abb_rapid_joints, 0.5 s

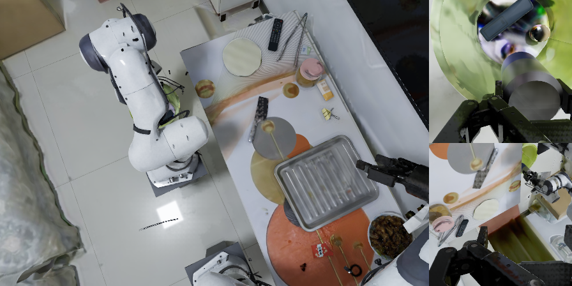R joints 41 -3 -37 -105 42 86 -73, 470 -39 446, -29 66 -69, -86 12 49, 88. L joints 91 54 0 -133 7 187 15, -4 681 -195, 0 1 -100, -92 38 0, 60. Camera 53 30 1194, 9 19 -98, 91 -42 0
T_ROB_R: MoveAbsJ [41.3,-2.6,-37.4,-105.0,41.5,86.0,-72.7], vmax, fine, tool0;
T_ROB_R: g_MoveTo 87.8;
T_ROB_L: MoveAbsJ [91.5,53.6,0.5,-132.8,7.1,186.8,14.9], vmax, fine, tool0;
T_ROB_L: g_MoveTo 60.3;

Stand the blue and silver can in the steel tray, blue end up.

T_ROB_L: MoveAbsJ [94.6,30.9,-2.4,-143.7,7.5,174.6,15.2], vmax, fine, tool0;
T_ROB_L: g_MoveTo 59.7;
